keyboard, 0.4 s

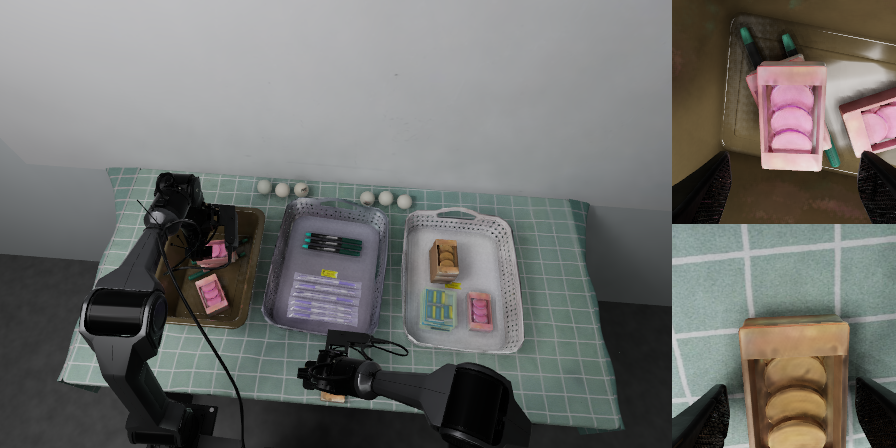R 12 961 153, 1 100 9, 99 -1 -10, 70. L -276 855 433, 0 100 8, 10 8 -99, 71. Camera 980, 1 87 49, 100 -2 0

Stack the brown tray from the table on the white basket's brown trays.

R> d1 r3 x33
